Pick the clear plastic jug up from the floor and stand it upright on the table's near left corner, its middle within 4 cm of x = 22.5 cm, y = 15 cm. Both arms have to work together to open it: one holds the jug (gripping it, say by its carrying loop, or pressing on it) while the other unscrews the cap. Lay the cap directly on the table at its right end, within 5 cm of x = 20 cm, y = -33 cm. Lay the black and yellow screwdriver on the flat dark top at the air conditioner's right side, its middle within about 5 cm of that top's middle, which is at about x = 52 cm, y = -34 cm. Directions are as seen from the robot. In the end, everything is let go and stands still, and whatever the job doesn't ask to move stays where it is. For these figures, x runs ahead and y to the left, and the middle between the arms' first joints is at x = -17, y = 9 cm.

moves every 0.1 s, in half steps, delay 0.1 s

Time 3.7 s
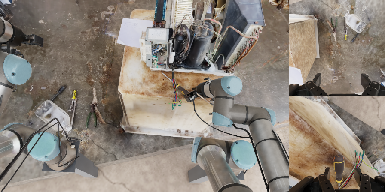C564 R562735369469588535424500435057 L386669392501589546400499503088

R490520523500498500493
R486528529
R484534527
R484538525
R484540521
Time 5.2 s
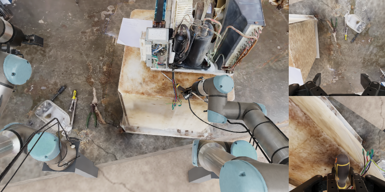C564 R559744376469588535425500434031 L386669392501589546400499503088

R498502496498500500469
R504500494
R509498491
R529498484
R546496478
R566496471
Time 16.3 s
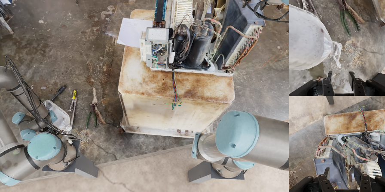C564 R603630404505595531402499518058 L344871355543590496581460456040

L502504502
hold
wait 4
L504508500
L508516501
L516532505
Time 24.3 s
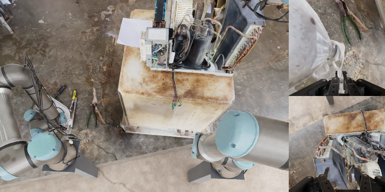C564 R603630404505595531402499518058 L356879365543590498582460459010

L474352550
L479372544
L486410529
L491442517
L495468508
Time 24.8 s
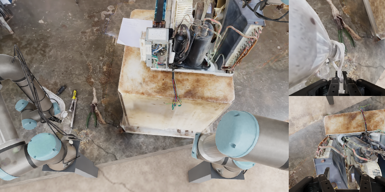C564 R603630404505595531402499518058 L352856373543590498582460459010

L498484504
L498492502
L500494500
hold
hold
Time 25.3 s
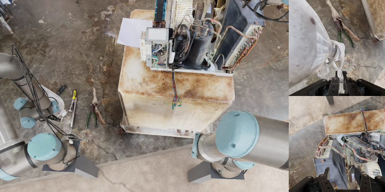C564 R603630404505595531402499518058 L351854374543590498582460459010

hold
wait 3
L500482506500498498491
L503462512502498494491
L506422524503496488491
L509390531503494482491
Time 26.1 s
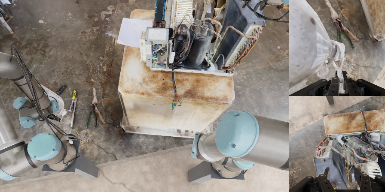C564 R603630404505595531402499518058 L351852374543590498582460460010

L514346545506490471491
L516314553507484463491
L519290561509480457491
L521278563510476451491
L521268565512474447491
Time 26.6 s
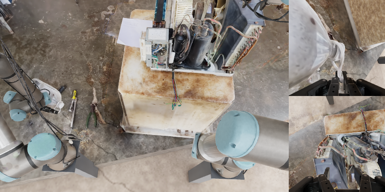C564 R603630404505595531402499518058 L354829381557582504577448463010

L521264566513470443491
L520258571517468440491
L518256573519466438491
L521258566521464436491
L525260560521464436491
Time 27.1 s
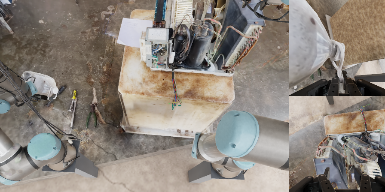C564 R603630404505595531402499518058 L357797390575564517566431469010

L538262547523464436491
L547262534523464436491
L563268515523464436491
L574272502521464436491
L583274489521464436491
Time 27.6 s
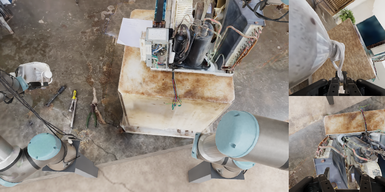C564 R603630404505595531402499518058 L363762397586533538545416471010

L589274483519464436491
L593272479517466436491
L594272476515468437491
L594276474513472439491
L594280474509476443491
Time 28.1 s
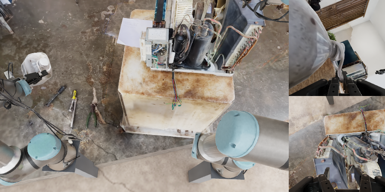C564 R603630404505595531402499518058 L378723395582496556518407467010

L598286474506482445491
L604290472502486448491
L618306468498496452491
L632320467494504456491
L654340464491516461491
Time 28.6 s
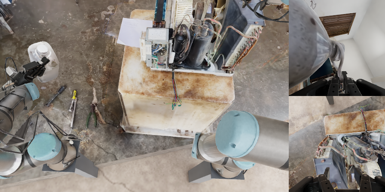C564 R603630404505595531402499518058 L393690392573472563494406465010

L673354460487524463491
L687370459483532467491
L697378458482538471491
L703394458480542478491
L707408457480546482491
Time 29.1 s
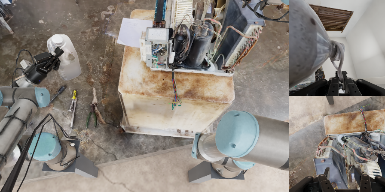C564 R603630404505595531402499518058 L419669386574462556473407474010

L707434459481546487491
L707454459481546491491
L706480461483546493491
L702498464486544497491
L702512466490544499491
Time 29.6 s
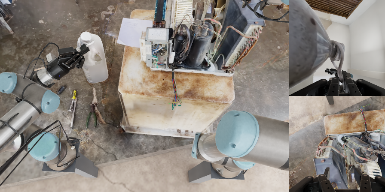C564 R603630404505595531402499518058 L447659381582462543462408489010

L702520466494542498491
L688520469498538498491
L674522472500534500491
L645518476500528500491
L619514480500524500491
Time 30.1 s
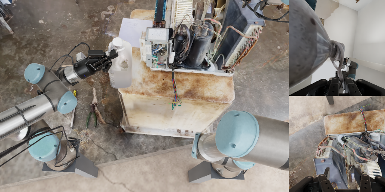C564 R603630404505595531402499518058 L479662376590463524461408503010

L581508487500516500491
L552504492500510500491
L528502496
L516500497
L508498497
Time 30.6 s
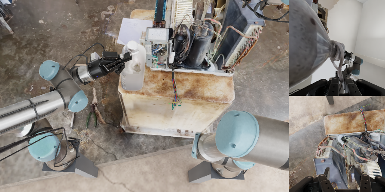C564 R603630404505595531402499518058 L490664374591463517462408506010

L504496500
L502496500
hold
hold
hold
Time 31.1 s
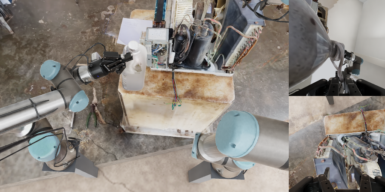C564 R603630404505595531402499518058 L491664374591463517461408506010

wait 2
R482504495498502500500 L500506500
R463510493 L500510498502498498491
R426518484496502502500 L498520498
R396528478494502504500 L498532498
R357536469492502505500 L498534498
R329544464490502505500 L498534498502498500491
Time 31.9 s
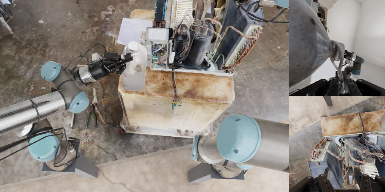C564 R595632403504595530402499519058 L491665374591462517460408505010

R306550459488502505500 L498530498
R294554456488504505500 L500528498
R288556453486504505500 L500524498
R283556451486504505500 L500520500
R285556451486504505500 L500514500
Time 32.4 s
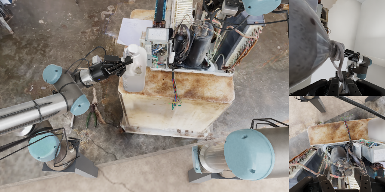C564 R567639397502597524402497520058 L491669374591461517460408504010

R286554453488504505500 L500510500
R288554453488504505500 L500508500
R288554455488502505500 L500508500
R292556461490502505500 L500506500
R296556464492502505500 L500506500
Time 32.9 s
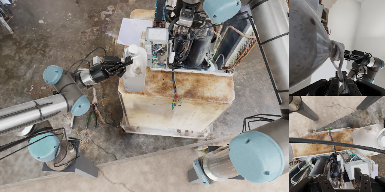C564 R535647391500598518403496523058 L491670374591461517460408504010

R305556474494502504500 L500506500
R314556479 L500506500
R332552487 L500506500
R351548490 L500506500
R379540494 L500506500
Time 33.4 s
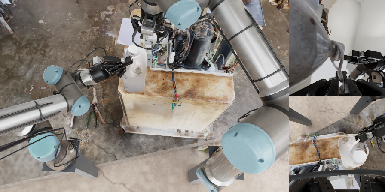C564 R507655387498599515403494524058 L491670374590461517460408504010

R401534496 L500506500
R434524497 L500506500
R458514499 L500506500
R476508500 L500506500
R486504499 L500506500
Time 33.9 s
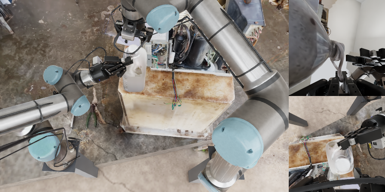C564 R494660386498599515403494524058 L491670374590461517460408504010

R492502501 L500506500
R496502500 L498506500
L498506500
L500506500
L500506500
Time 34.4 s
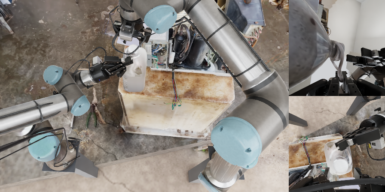C564 R493660386498599515403494524058 L491670374590461517460408504010

L500506500
R500508500 L500506500
R500516500 L500506500
R498532500502500498500 L500506500
R498546498 L500506500
R498550500 L500506500
R498554500 L500506500
R500548502 L500506500
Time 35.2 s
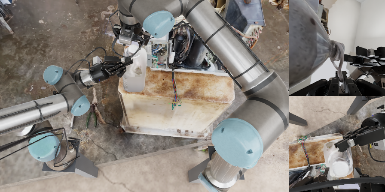C564 R492665387498599515403495524058 L491670374590461517460408504010

R500542502 L500506500
R500532502 L498506500
R502526502 L498506500
R502516502 L500506500
R502510500 L500506500
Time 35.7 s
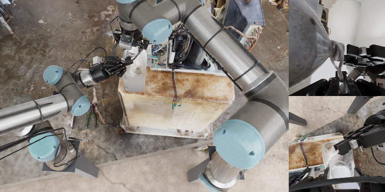C564 R492671387499599516403495524058 L491670374590461517460408504010

R502504500502500500460 L500506500
R502502500502500500460 L500506500
R502500500502500500460 L500506500
L500506500
R500500498500500500460 L500506498
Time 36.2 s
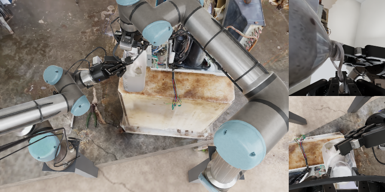C564 R492672387499599516403495524048 L491670374590461517460409504010

R500500498500500500460 L500506498
R500500498500480496460 L500506498
R500500498500462494490 L500506498
R500500498499428488490 L500506500
R500500498501404484490 L500506500
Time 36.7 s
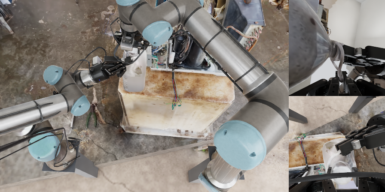C564 R492672387499599517402496517048 L491670374590461517460409504010

R500500498500386480490 L500506500
R500500498500376480490 L500506500
R498500498500368478490 L500506500
R498500498500366478490 L500506500
R498498498500366478490 L500506500
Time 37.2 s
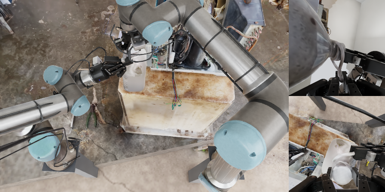C564 R492672387499599517406505468048 L491670374590461517460408504010

R498498498500366478490 L500506500
R498490496501388482490 L500506500
R498484496501410486490 L500506500
R498472494499442490490 L498506500
R497462490500464494490 L498506500
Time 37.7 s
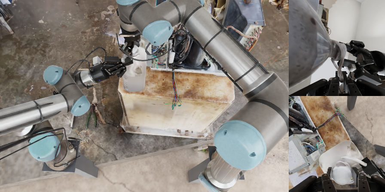C564 R493671387499599517449514415048 L491670374591461517460408504010

R497454490500482498490 L498506500
R497452488500490500490 L500506500
R497462492 L500506500
R500474494 L500506500
R500484496 L500506500
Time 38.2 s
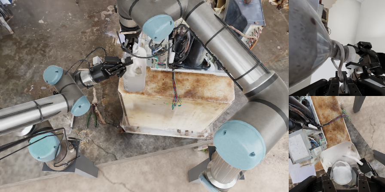C564 R492665386499599517459515410048 L491670374591461517460408504010

R500492498 L498506500
L498506500
L498506500
L500506500
L500506500
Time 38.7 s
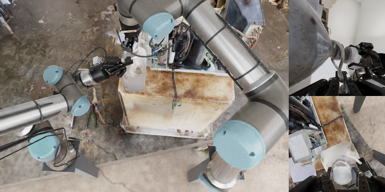C564 R492663386499599517460515410048 L491670374590461517460408504010

L500506500
R514496499 L500506500498500500531
R530490498 L500506500498500500531
R566490493498506500490 L500506500498500500531
R598490490498510500490 L500506500498500502531
R635508485496518500490 L500504500500500502523
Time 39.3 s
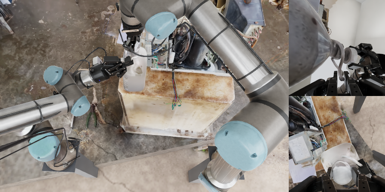C564 R495663385499599516459514410048 L491670374590461517460409504025

R665524481496524500490 L498502500500500502508
R689548479494532502490 L494504498
R705566477494536502490 L488504499
R713582475492542503490 L476508496
R715592475492544503490 L465514495
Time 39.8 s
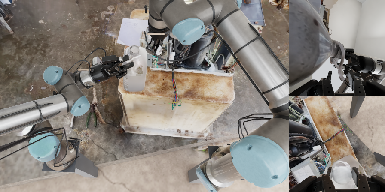C564 R520667383500599514448512415048 L491671374591462517461408504041

R713604477492546503490 L447518490
R709612479492546503490 L431520488
R703624484492548505490 L410520483
R698634486492548505490 L396518480
R694642488490550505490 L390516479
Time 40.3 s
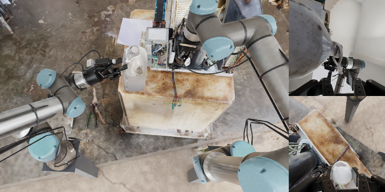C564 R551682380501600509429507429048 L482674372591462517461408504041

R690648491490550503490 L390512479
R688650491490550503490 L404510482
R688650493490550503490 L418508482
R682650491492548503490 L443504489
R676650492492546503490 L463502493
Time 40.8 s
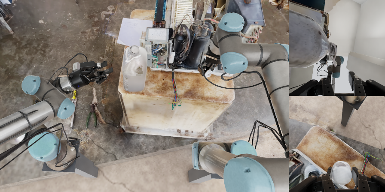C564 R580704379501600504414503450048 L467676369591462517461408504041

R658650493494538502490 L480500496
R642650495494532502490 L490500499
R616646495496522502490 L494500498
R594640496498514502490
R570622496498508500490
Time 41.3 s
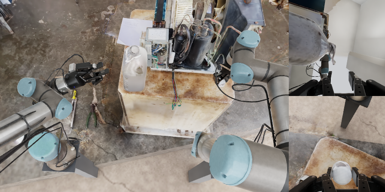C564 R603726379500600500406500467048 L464676369591462517461408504041

R552604496
R534580497
R520560496
R512542497
R506530498
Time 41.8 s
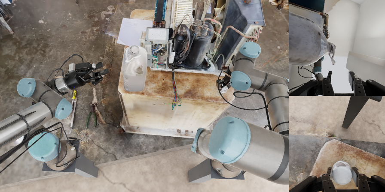C564 R610740379500600500405500469048 L464676368591462517461408504041

R504520498
R504512498
R502508498
R502504498
R502504498
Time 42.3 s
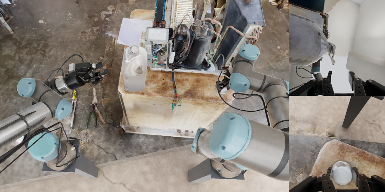C564 R610743379500600500405500469048 L464676368591462517461408504041

hold
hold
hold
R502500498500502500516
R502500498500500500516
R502500500500500500516
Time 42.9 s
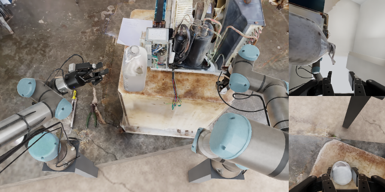C564 R611743379500600500405500469048 L464676368591462517461408504041

R500500500500500500516
R500484498500500500515
R500468496
R501430486
R504394480
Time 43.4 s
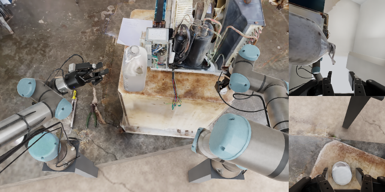C564 R611743378500600500405500469064 L464676368591462517461408504041

R507362465
R510340455
R512348453
R510364453
R507404465
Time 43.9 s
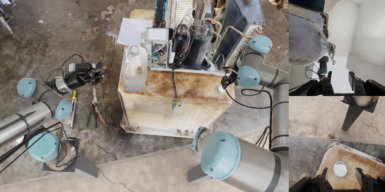C564 R612725374500600500405500469064 L464676368591462517461408504041

R504438478
R503464488
R502480494
R500490498
R500494500
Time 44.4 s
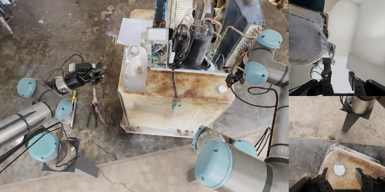C564 R613714370500600500405500469064 L464676368591462517461408504041

hold
hold
hold
hold
hold
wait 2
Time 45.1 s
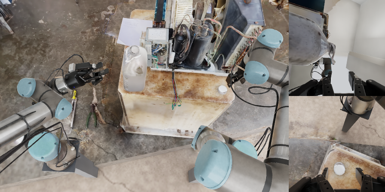C564 R613713370500600500405500469064 L464676368591462517461408504041

hold
hold
hold
hold
hold
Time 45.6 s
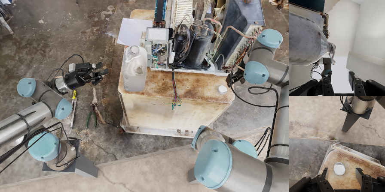C564 R613713370500600500405500469064 L464676368591462517461408504041

hold
hold
hold
hold
hold
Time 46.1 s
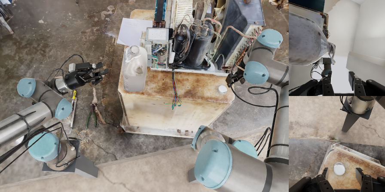C564 R613713370500600500405500469064 L464676368591462517461408504041

hold
hold
hold
hold
hold
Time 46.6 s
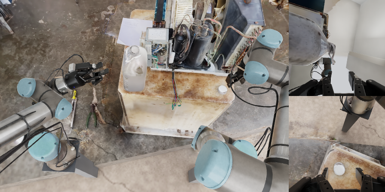C564 R613713370500600500405500469064 L464676368591462517461408504041

done
